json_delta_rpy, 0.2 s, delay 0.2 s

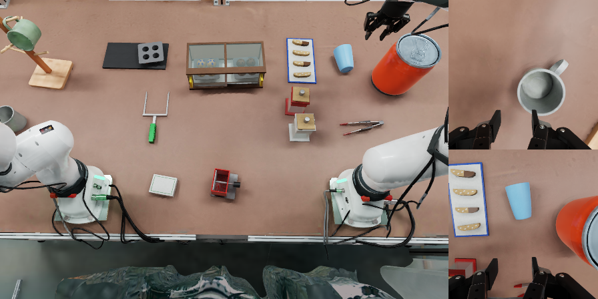R 498 -560 278, 0 0 -100, -7 -100 0, 50. L 238 862 143, -1 0 -100, 94 34 -1, 46. Camera -234 -27 1034, 36 1 -93, 1 -100 -1

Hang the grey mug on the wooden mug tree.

{"right": {"grip": 0.56}, "left": {"position": {"x": -0.2, "y": 0.4, "z": -18.2}, "rotation": {"roll": 0.1, "pitch": 0.2, "yaw": 0.3}}}
